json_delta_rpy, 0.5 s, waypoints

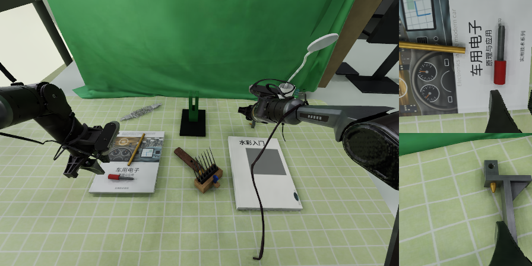R 533 -193 59, 68 -17 -71, -25 -97 -1, 30. L 271 291 90, -1 -17 -99, -100 5 0, 30. Camera 13 38 515, 67 -2 -74, 1 -100 4

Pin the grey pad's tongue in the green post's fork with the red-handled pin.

{"right": {"position": {"x": 24.1, "y": -9.7, "z": -26.0}, "rotation": {"roll": 0.2, "pitch": 0.3, "yaw": 0.1}, "grip": 0.21}, "left": {"position": {"x": -1.9, "y": -8.0, "z": -42.0}, "rotation": {"roll": 0.0, "pitch": 0.1, "yaw": -0.4}, "grip": 0.26}}
